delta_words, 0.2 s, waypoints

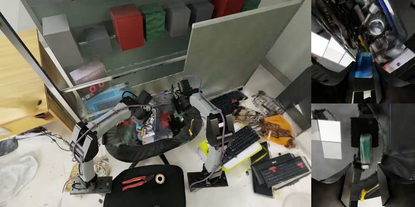R 167 907 550, -17 93 32, 89 0 45, 43. L -75 866 440, 19 95 25, 81 -1 -59, 30. Camera 1383, 1 83 56, 100 -1 0

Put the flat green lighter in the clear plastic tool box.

R right 0 open 1 L right 18 up 19 away 14 tipaway 3 ccw 18 tipright 1 close 30
